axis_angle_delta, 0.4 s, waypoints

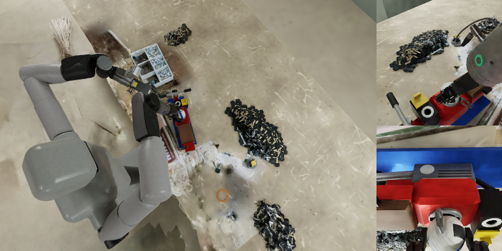R 470 53 147, 46 -17 -87, 36 93 1, 51. L 419 173 207, 50 -68 -53, -81 -59 0, 25. Camera 336 -203 1046, 15 20 -97, 83 -56 1

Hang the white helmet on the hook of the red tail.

right position: 0.3 0.0 3.7; rotation: -0.18 -0.98 -0.07 0.8; gripper: 1.1
left position: 0.0 0.0 0.0; rotation: 0.18 0.17 -0.97 0.1; gripper: 2.6
